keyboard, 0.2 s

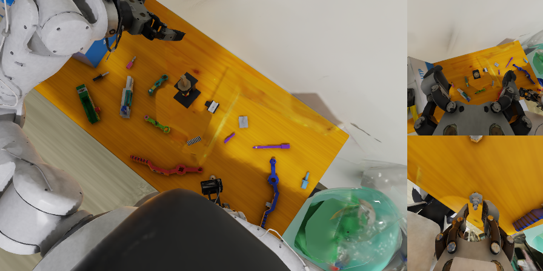R 54 1005 -19, -3 99 16, 98 0 18, 30. L -83 538 419, 65 58 49, 59 2 -81, 120. Camera 1039, 0 97 25, 100 0 0

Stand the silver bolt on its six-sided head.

R> f3 x1
